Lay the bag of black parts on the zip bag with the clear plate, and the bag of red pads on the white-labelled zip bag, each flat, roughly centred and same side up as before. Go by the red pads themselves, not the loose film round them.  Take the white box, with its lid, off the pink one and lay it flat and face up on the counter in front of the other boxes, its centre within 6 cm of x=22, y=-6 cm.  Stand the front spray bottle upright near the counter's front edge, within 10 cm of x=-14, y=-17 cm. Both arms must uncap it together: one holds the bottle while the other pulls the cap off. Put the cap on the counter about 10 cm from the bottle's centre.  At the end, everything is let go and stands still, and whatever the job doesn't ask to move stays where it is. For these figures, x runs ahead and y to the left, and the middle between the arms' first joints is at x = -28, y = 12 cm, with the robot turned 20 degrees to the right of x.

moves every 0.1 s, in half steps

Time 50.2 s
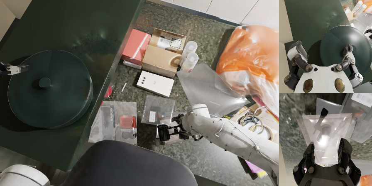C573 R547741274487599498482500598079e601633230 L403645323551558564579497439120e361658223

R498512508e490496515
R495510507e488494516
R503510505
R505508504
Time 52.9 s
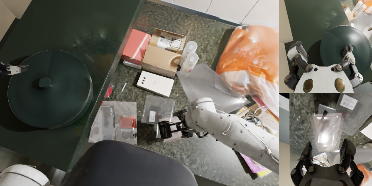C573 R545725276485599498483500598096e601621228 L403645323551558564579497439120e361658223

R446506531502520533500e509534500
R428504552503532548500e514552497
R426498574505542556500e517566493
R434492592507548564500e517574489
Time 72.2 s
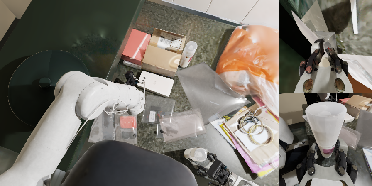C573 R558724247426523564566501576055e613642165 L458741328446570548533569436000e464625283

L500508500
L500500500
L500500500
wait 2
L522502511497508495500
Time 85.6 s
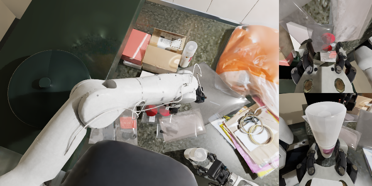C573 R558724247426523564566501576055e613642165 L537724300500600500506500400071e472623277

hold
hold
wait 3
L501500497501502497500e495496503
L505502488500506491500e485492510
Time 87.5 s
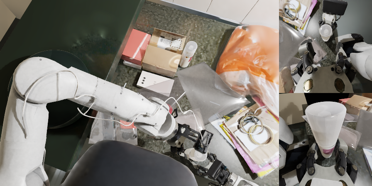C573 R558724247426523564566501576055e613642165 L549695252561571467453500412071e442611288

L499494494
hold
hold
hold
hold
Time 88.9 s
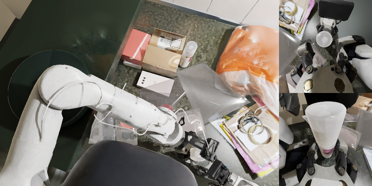C573 R558724247426523564566501576055e613642165 L557703246563570466452500413077e453616286

L517520493
L513516491
L510514493
L508512493e521494489
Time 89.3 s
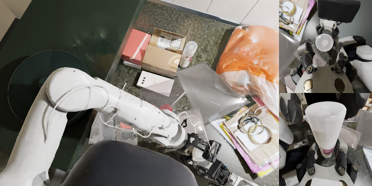C573 R558724247426523564566501576055e613642165 L560707245563570466452500412077e457618285

L509510495e520490487
L506510499
L508508498
L507508496
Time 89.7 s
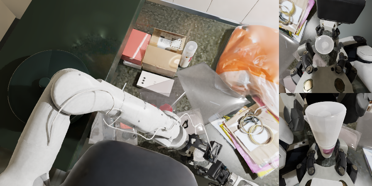C573 R558724247426523564566501576055e613642165 L561708244562570466452500412077e460617284

L504506495
L502504499
hold
Le506494494
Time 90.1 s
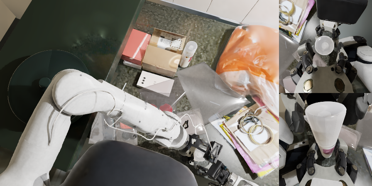C573 R558724247426523564566501576055e613642165 L561709244563570466452500412077e460617284

Le506494494
hold
hold
hold
hold
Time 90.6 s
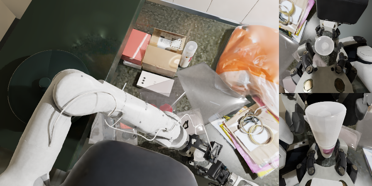C573 R558724247426523564566501576055e613642165 L561709244563570466452500412077e461617283

L502500499500500500460
L500500500501500502460
L500500500500500500460
L499500498500502500460
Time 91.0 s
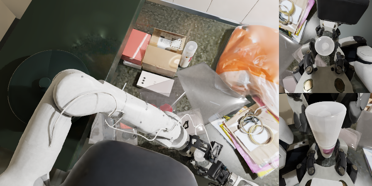C573 R558724247426523564565501576055e613642165 L562709244562570466452500412057e461617283

L499500498500500500460
L500500500500500500460
L500498500
hold
L500482500
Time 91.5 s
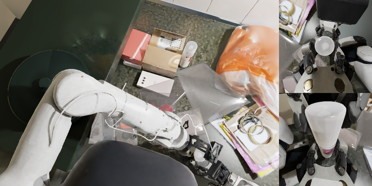C573 R558724247426523563565501576055e613642166 L561709244562571466452500412057e461616283

L500468500
L504434498
R507504501 L506406499
R505500502 L504408500
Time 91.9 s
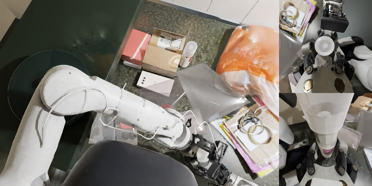C573 R557724247426523563565501576055e613642166 L561699244562571466452499412057e458610283

R505500502 L504416500
R505500502 L503450501
R504500503 L501480502
R504500503
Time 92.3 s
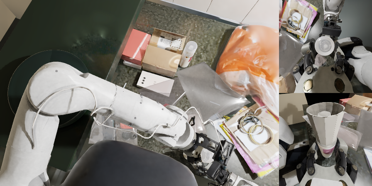C573 R558724247426523563565501576055e613642166 L561688244562570466452500413057e455605282

R504500503
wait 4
L481500499
L460502497
L441504496
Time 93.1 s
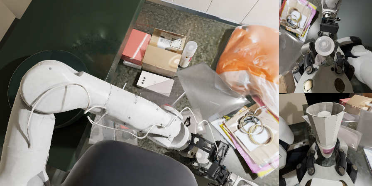C573 R558724247426523563565501576055e613642166 L558688243562570466452500412057e452603282

L429506495
L434504495
L441524496
L444542496
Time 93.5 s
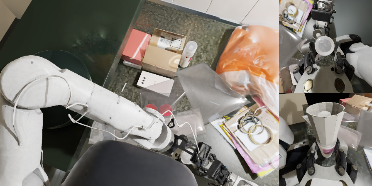C573 R558724247426523563565501576055e613642166 L545689243563570466451501413057e443601284

L454542495
L468550495
L476564497
L476564497
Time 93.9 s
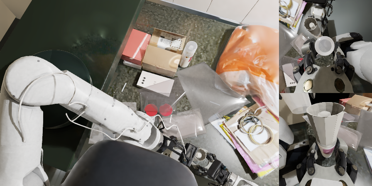C573 R558724247426523563565501576055e613642166 L538701242563570466452501412057e442606287

L486566496
L496572497
L499574498
L499574498
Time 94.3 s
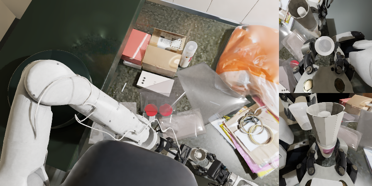C573 R558724247426523563565501576055e613642166 L537714242562570466451501413057e446614288

L499576498
L497574499
L497568499e539532493
L499560498e542522489
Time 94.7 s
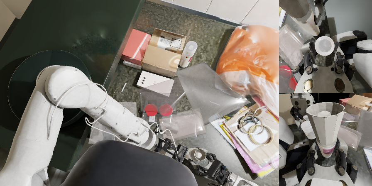C573 R558724247426523563565501576055e613642166 L537727242563570466452500412057e451622288

L497554499
L498544501
L498534501
L500528500e529502487
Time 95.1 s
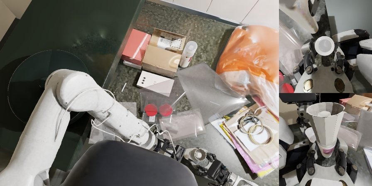C573 R558724247426523563565501576055e613642166 L537734242562570466452500412057e455626287

L499524498e534496484
L498520501
L500514504
L501512502
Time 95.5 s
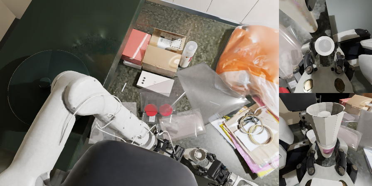C573 R558724247426523563565501576055e613642166 L537738242562570466452500412057e460626285

L499514498
L499514498e518502491
L499512498e519500490
L499508503
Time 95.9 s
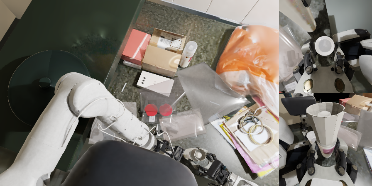C573 R558724247426523563565501576055e613642166 L536740241562570465451500413057e462627284

L500504504
hold
hold
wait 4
R503500501502498499529 L500500500500500500522
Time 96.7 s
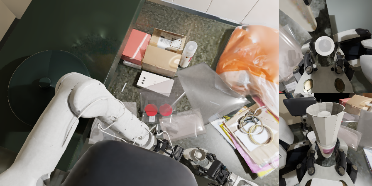C573 R558724247426523563565501576055e613642166 L536741242562570466452500412057e462627284

R503500501502498499529 L500500500500500500522
R501498502500500500524 L500500500500500500519
R495494503501500502507
R495494503
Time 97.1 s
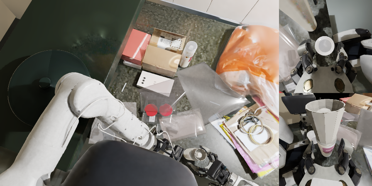C573 R558725247426524563565501576082e613642166 L536741242562570466452500412077e462627284

R498496501
R498496501
R500496500 L498494501
L496490502
